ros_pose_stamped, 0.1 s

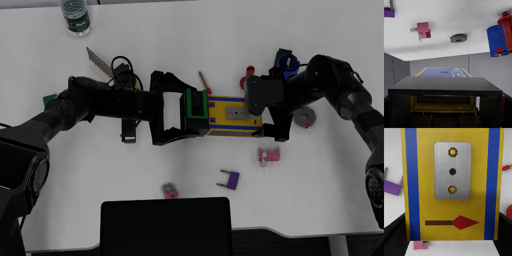R 333 -139 131, 12 46 -88, 99 -1 13, 72. L 338 -6 146, 6 -89 -46, 99 0 13, 85. Camera -193 17 1144, 45 -2 -89, -5 -100 0
right_pose: {position: {x: 0.3326, y: -0.1389, z: 0.1307}, orientation: {x: -0.678, y: -0.693, z: -0.214, w: 0.121}}
right_gripper: {position: 0.0719}
left_pose: {position: {x: 0.3376, y: -0.0060, z: 0.1464}, orientation: {x: 0.628, y: 0.579, z: -0.326, w: 0.405}}
left_gripper: {position: 0.0850}

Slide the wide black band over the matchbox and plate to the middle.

right_gripper: {position: 0.0603}
left_pose: {position: {x: 0.3357, y: -0.0113, z: 0.1452}, orientation: {x: 0.631, y: 0.573, z: -0.327, w: 0.408}}
left_gripper: {position: 0.0727}
